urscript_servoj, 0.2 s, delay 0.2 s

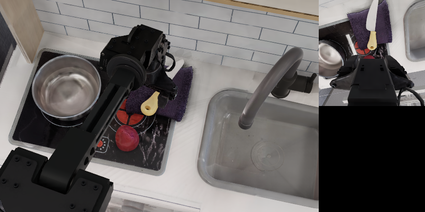R joints -6 13 12 2 66 5, 328 -27 106, -2 2 -100, -22 -98 -1, 55. Camera 5 -131 848, 38 10 -92, 25 -97 0
servoj([-0.0965, 0.2245, 0.2151, 0.0407, 1.1460, 0.0917])
rq_move(3)

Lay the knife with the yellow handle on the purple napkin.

halt
